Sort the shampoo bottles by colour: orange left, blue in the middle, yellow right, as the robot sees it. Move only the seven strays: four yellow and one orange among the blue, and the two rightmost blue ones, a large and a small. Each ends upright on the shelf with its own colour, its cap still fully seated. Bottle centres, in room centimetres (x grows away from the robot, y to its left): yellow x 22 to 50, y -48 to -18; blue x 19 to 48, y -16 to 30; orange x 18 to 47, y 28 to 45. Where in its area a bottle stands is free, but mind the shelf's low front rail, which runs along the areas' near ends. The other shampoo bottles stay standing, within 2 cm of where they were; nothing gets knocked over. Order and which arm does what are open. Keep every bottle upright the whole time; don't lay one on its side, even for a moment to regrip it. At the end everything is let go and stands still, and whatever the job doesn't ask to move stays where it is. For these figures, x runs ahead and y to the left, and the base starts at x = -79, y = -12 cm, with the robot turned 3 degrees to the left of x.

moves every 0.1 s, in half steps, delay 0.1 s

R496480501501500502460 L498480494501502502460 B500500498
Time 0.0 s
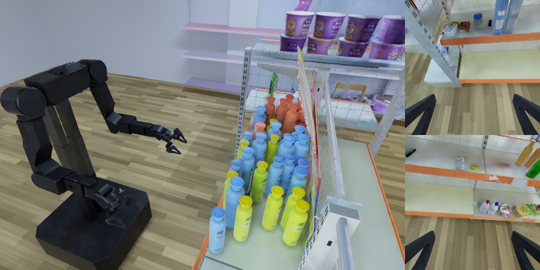C535 R421727415575554462464485408099e310701453 L471727542581555479468512406099e363702588

R494462500503500503460 L493462488501504504460
R493424498503500501474 L493422477501506502473
R489404498503500503495 L489398468501508502494
R488382492503500501500 L495374459500510500500
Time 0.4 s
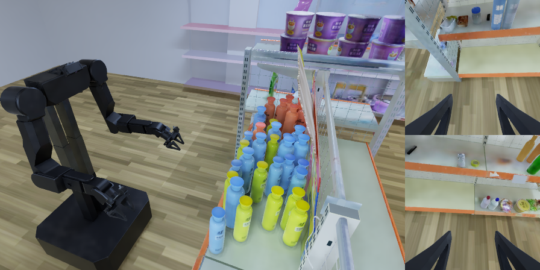C535 R419721417571561464464487408057e310701452 L468722541576562480466511407056e364702588

R487374490502500499500 L498360456499510498500
R493362488499500498500 L498356456499510496500
R494362490500500500500 L491362456499510498500
R492364490502500499500 L490366457500510500500
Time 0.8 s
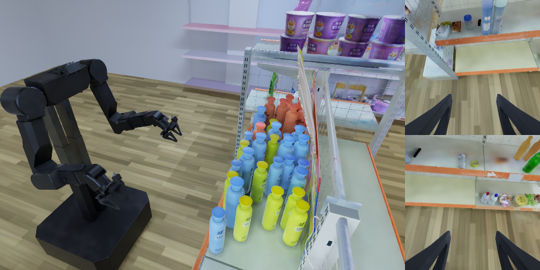C535 R415699417566568467464490407059e314700448 L465698534570568477460511409056e373700584

R490366491501500497500 L491364456498510501500
R488368492499502498500 L491364454498510501500
R488370492500502500500 L487368456498510501500
R489368494502500499500e487292219 L485370456498510501500
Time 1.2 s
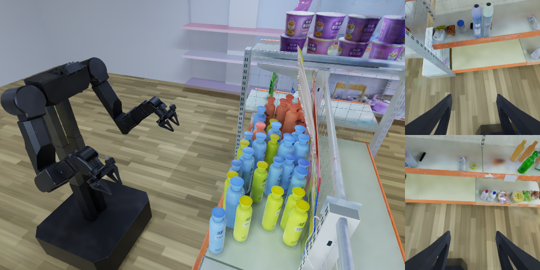C535 R412676418564572473461500408059e320687431 L461675522561572466454497411056e393686585

R479372485487494510500e483206199 L491376488523512493500e753176676
R474378493491494514500e507198282 L485374482518512502500e694180583
R473376498494496513500e520230370 L476372471514512503500e632218519
R474376495493498509500 L483366479514510497500e579266493
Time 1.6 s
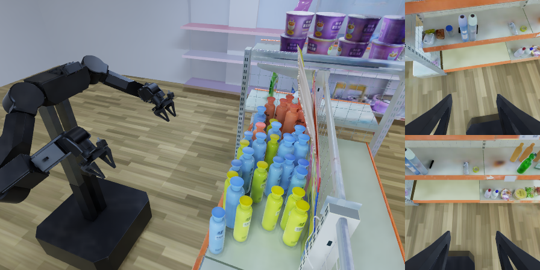C535 R410656417561575475463499407059e321650395 L459658518555577469449501414057e424650602

R478388498497498508500 L489372477507510497500
R481394501501498508500 L481392469504510505500
R480386493500502506500e483346494 L483394468504510505500e509364473
R479382489500504504500 L490380463503508501500
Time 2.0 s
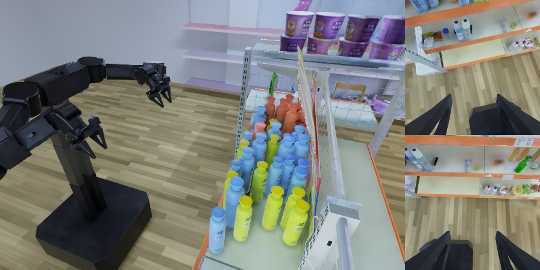C535 R406631419555581479466499406059e322611387 L454633513547582468442502419057e434610599

R479384485500504504500 L500374466502504499500
R482396486505506507500 L495394465502504506500
R485396478504510505500 L499394470501504504500
R488414481501508504500 L499410477501502504500
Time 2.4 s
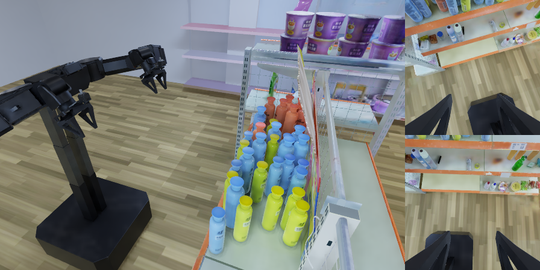C535 R402613420551584481466499406059e318591389 L451614507542584467438500422057e433591594

R492432484501506502500 L506428483500500500500e479428485
R497468493 L505464490
R504486494 L510482498
R503500497 L506498498
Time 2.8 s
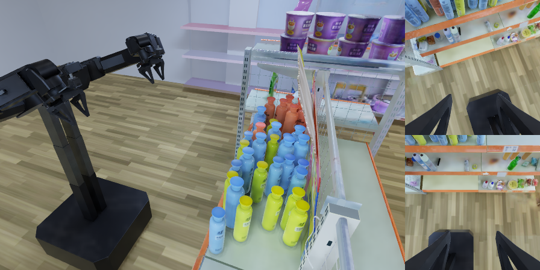C535 R400602418550584480463500407059e313580393 L450603504539586466437499423057e430579592

R503500497 L506498498
R503500497 L504498499
R503500497 L504498499
L504498499
hold
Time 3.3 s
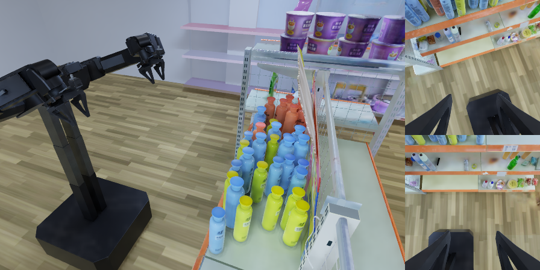C535 R400602417549585480463500407059e313580393 L451603504539586467437499423057e430579592

L502496499
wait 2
B505500502
B510500503
B514499505
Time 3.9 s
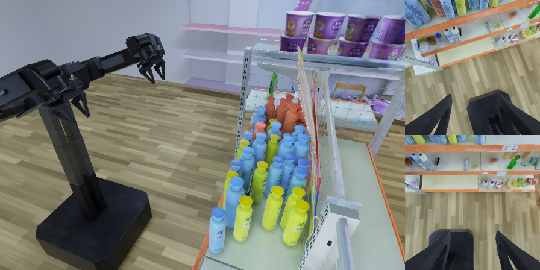C535 R400602417549585480463500407059e314580392 L451603503540585467437499422057e430579592

B518499505
B520499505
B520499505
B521499505
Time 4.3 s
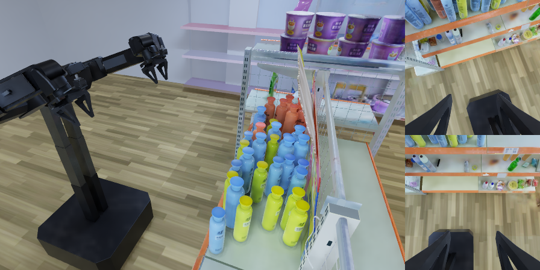C535 R405602416550585480464500407059e319580391 L456603503540585467437499422057e434579591

B520498505
B520498506
B520498506
B520498506
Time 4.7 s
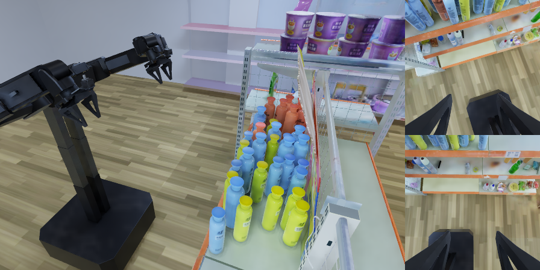C535 R411602416550585481465500406059e325580389 L461603503541585468438499421057e438579590

B520498506
B521498505
B521498505
B521498505
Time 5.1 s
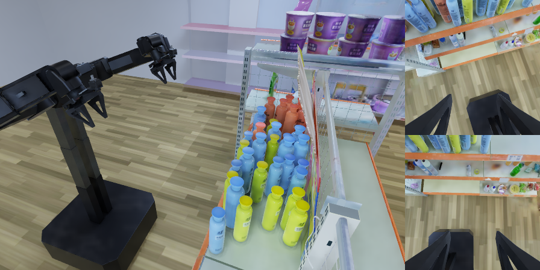C535 R417602415550585481466500406059e331580388 L465603503541585468439499421057e441579590

B520498506
B520498506
B520498506
B520498505
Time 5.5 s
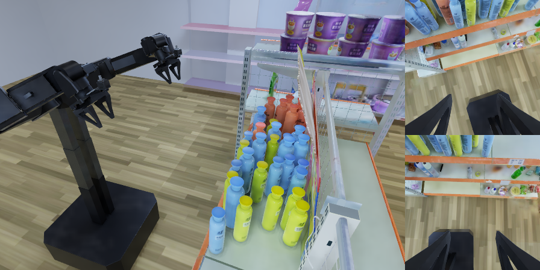C535 R422602414550585482467500406059e337580386 L470603502541585468440499420057e445579590

B520498505
B520498505
B520498505
B520499506
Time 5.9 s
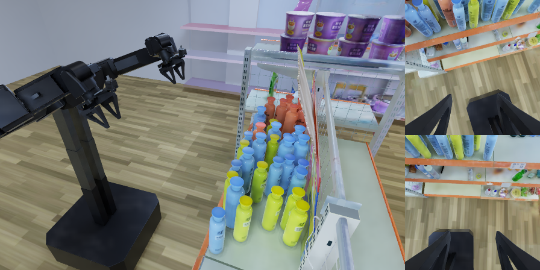C535 R428602413550585483468500405059e343580384 L475603502542585469441499419057e449579589

B520499506
B520499506
B520499506
B520499505
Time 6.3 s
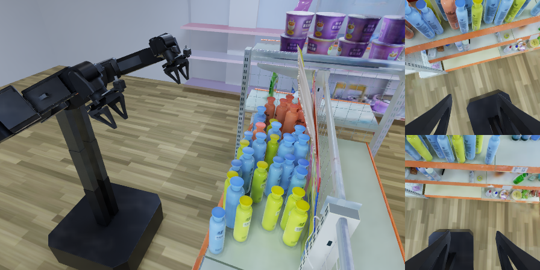C535 R435602413551585483469500405059e350580383 L480603502542585469442499419057e453579589

B520499505
B521499505
B521499505
B521499506
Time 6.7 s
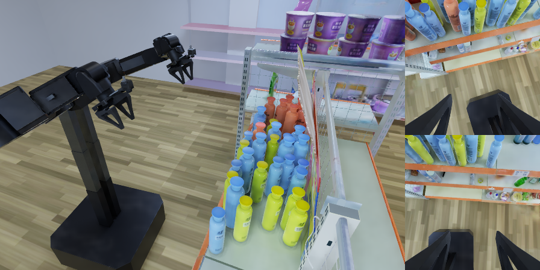C535 R440602412551585484470500405059e355580381 L484603502542585470443499418057e456579588

B520499506
B520499505
B520500505
B520500505
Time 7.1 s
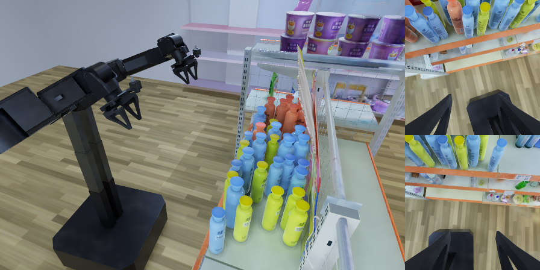C535 R446602411551585484471500404059e362580380 L490603502543585470444499417057e461579588

B520500506
B520500506
B520500506
B521500506
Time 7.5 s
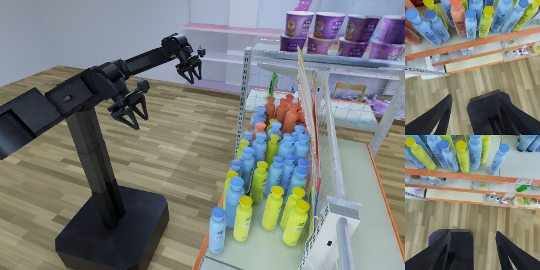C535 R452602411551585485472500404059e368580378 L494603502543585471445499417057e465579588

B521500505
B521500505
B521500505
B520500505
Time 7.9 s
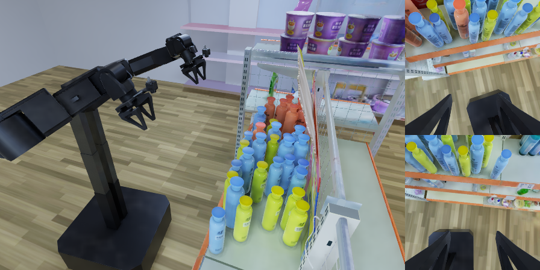C535 R457602411551585485473500404059e374580377 L499603502543585471446499416057e468579587

B520500506
B520500506
B520500506
B520500505
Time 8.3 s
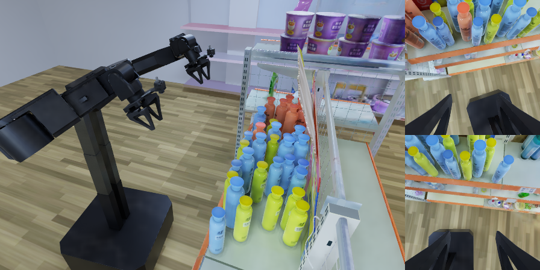C535 R464602411551585486474500403059e381580376 L504603502544585472447499415057e472579587

B520500505
B520500505
B521500505
B521501506
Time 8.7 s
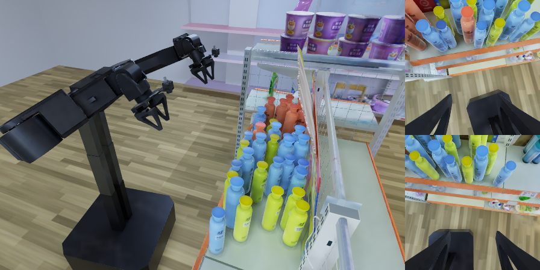C535 R469602410552585487475500403059e386580375 L508603502544585472447499415057e476579587

B521501506
B521501506
B520500505
B520500505
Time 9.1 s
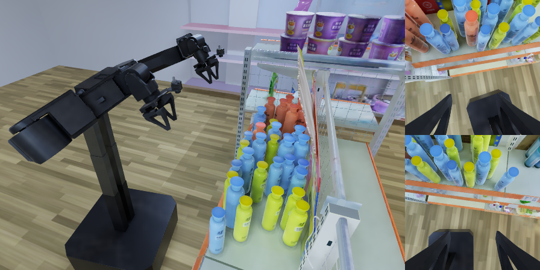C535 R475602410552585487476500403059e393580374 L513603503544585473448499414057e480579587

B520500505
B520500506
B520500506
B520500506
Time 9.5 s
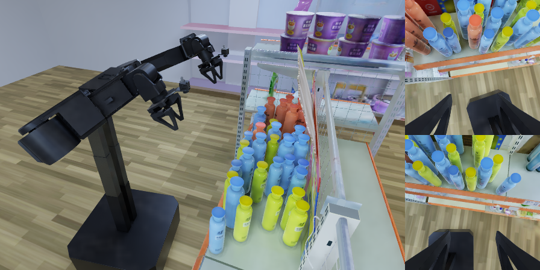C535 R482602410552585488477500403059e399580373 L519603503545585473449499414057e484579587

B521500505
B521500505
B521500505
B521500505
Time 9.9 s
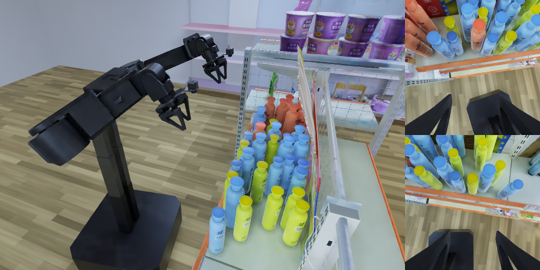C535 R487602410552585488478500402059e405580372 L523603504545585474450499413057e488579587

B520500506
B520500506
B520500506
B520500506
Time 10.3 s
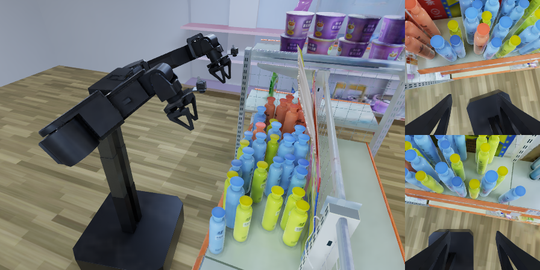C535 R493602410552585489480500402059e411580371 L528603504545585474451499413057e492579587

B520500505
B521500505
B521500505
B521500505
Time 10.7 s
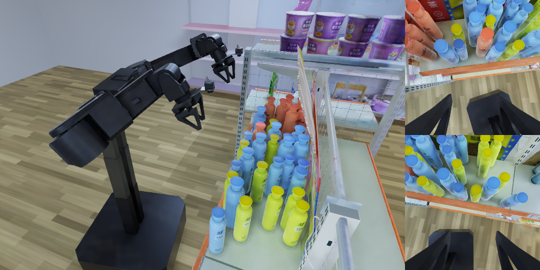C535 R498602410552585489481500402059e418580370 L533603505545585475452499412057e495579587

B521500506
B520500506
B520500506
B520500506
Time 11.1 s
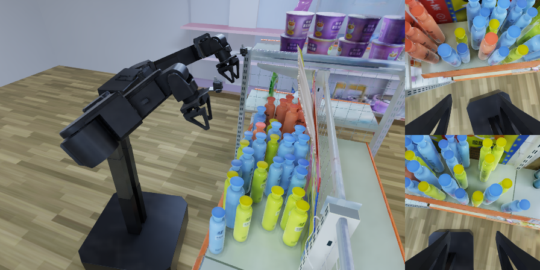C535 R505602411552585490482500402059e425580369 L538603505546585475453499412057e500579587

B520500505
B520500505
B521500505
B521500506
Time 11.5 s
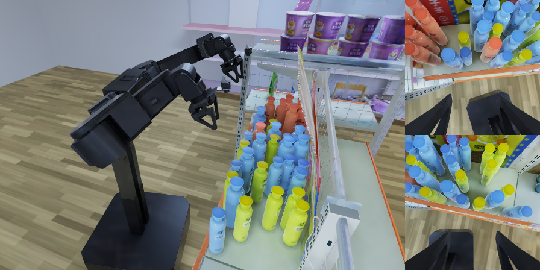C535 R510602411552585491483500401059e430580369 L542603506546585476454499411057e503579588

B521500506
B521500506
B520500506
B520500505
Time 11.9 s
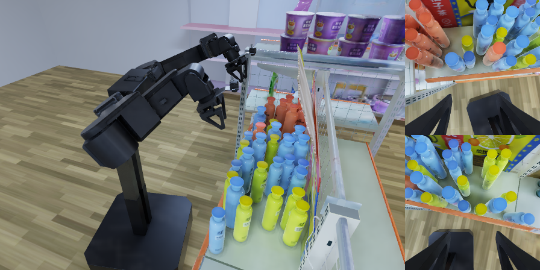C535 R517602411553585491484500401059e438580368 L548603507546585476455499411057e508579588

B520500505
B520500505
B520500505
B516501504
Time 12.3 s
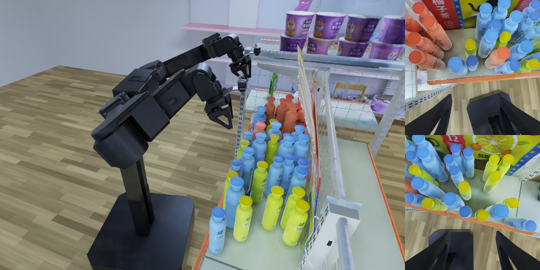C535 R522602412553585492485500401059e443580368 L552603507547585477456499410057e511579588

B511501502
B506501501
hold
hold
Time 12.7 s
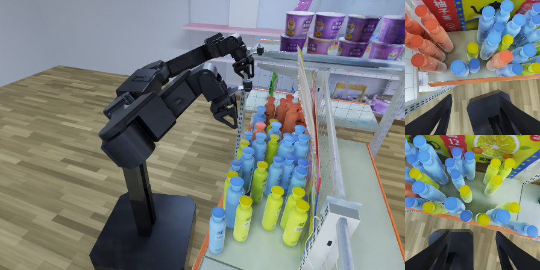C535 R525602412553585492485500401059e447579368 L555603508547585477457499410057e514579588

hold
R512516502501506504495
R523534503503510508495
R533548507502512512500
R535560505502514514500e544480524
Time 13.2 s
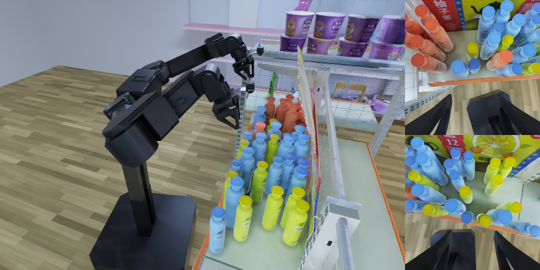C535 R528604412551586491481501402054e450579369 L555603508547585477457499410057e514579588

R537558505500514512500e542476526
R532548500500516512500
R537538503501516508500
R535552505502514512500
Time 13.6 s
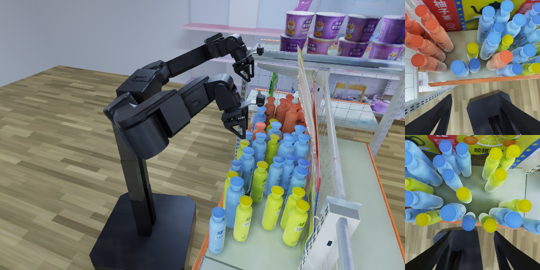C535 R535614413544589487470501405054e458576373 L555603508547585477457499410057e514579588

R533560507504514514500e550496527
R533560504506516513500e546494528
R536550499502516514500
R536550501504516514500
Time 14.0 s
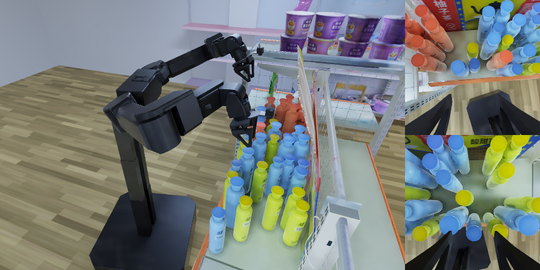C535 R541623414536592486461501408054e467575378 L555603508547585477457499410057e513579588

R535560503506516515500
R533560504506516517500
R523538503503510510500
R521532503503508506500
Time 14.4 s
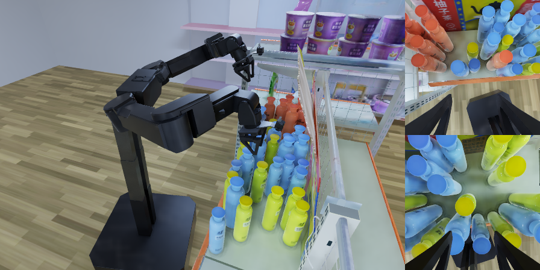C535 R547632414526596486451500413054e476578383 L555603508547585477457499410057e513579588

R519534503503510506500e524508515
R519540505505510507500e529510518
R515524504
R510524499501506504500
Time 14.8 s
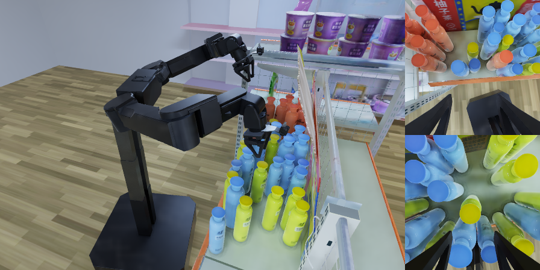C535 R551636415523596487447501416054e480580385 L555603508547585477457499410057e513579588

R508526501500506502500
R511526507
R509526509501502504500
R509520507500504502500
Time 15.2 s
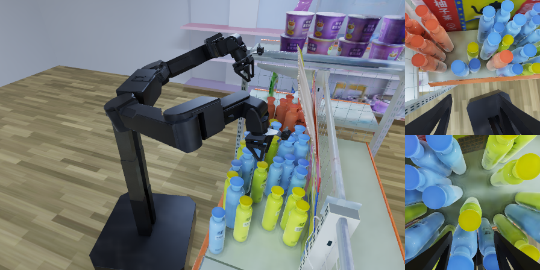C535 R553639414522597486444500417054e482581386 L555603508547585477457499410057e513579588

R509520509502504502500
R507522507
R505516505
R503510506
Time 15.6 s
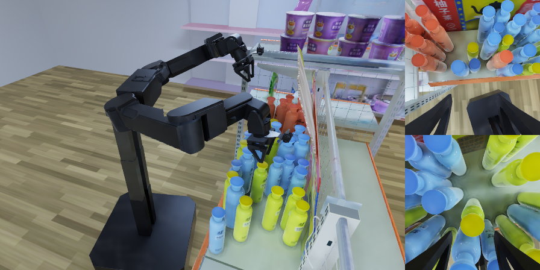C535 R554642415521597485442500419054e484583387 L555603508547585477457499410057e513579588

R501508506
R501508506
R501508508
R501508506
R501508506
R500506502
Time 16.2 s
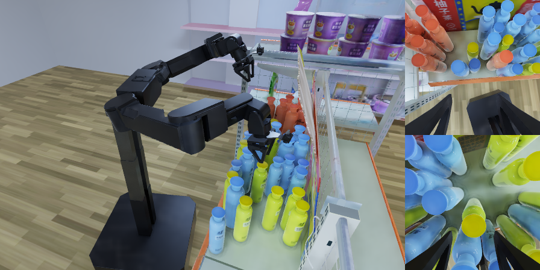C535 R555642415521597486442500419054e485583387 L555603508547585477457499410057e513579588

hold
hold
hold
R500518500
R498530500
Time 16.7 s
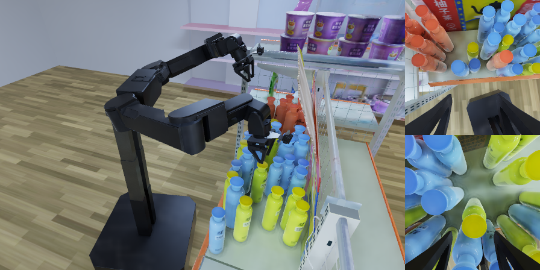C535 R555643415521597486442501419054e485584387 L555603508547585477457499410057e513579588

R494536499
R496528499
R498518498
R496516499
